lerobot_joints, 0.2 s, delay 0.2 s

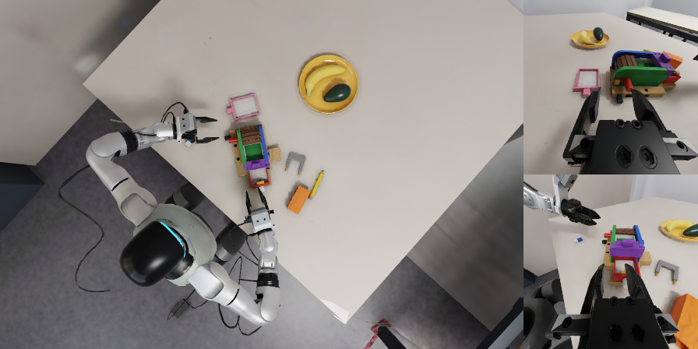R joints -11 -68 48 -22 52 -10 17, 240 -52 101, 46 85 -25, 88 -48 -2, 32. L joints -7 85 -48 -8 -70 -22 -16, 295 176 91, 74 -60 -32, -62 -78 2, 50. Camera 266 -65 1327, 3 3 -100, 71 -70 0
{"right_j1.pos": -11.5, "right_j2.pos": -68.5, "right_j3.pos": 48.2, "right_j4.pos": -22.5, "right_j5.pos": 52.0, "right_j6.pos": -10.0, "right_j7.pos": 17.3, "right_grip.pos": 39, "left_j1.pos": -7.4, "left_j2.pos": 85.0, "left_j3.pos": -47.8, "left_j4.pos": -7.8, "left_j5.pos": -70.0, "left_j6.pos": -22.0, "left_j7.pos": -16.2, "left_grip.pos": 61}

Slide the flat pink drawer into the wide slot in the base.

{"right_j1.pos": -11.5, "right_j2.pos": -63.7, "right_j3.pos": 51.4, "right_j4.pos": -20.8, "right_j5.pos": 46.7, "right_j6.pos": -9.5, "right_j7.pos": 16.3, "right_grip.pos": 55, "left_j1.pos": -14.9, "left_j2.pos": 76.1, "left_j3.pos": -48.2, "left_j4.pos": 9.6, "left_j5.pos": -70.5, "left_j6.pos": -15.7, "left_j7.pos": -21.2, "left_grip.pos": 59}
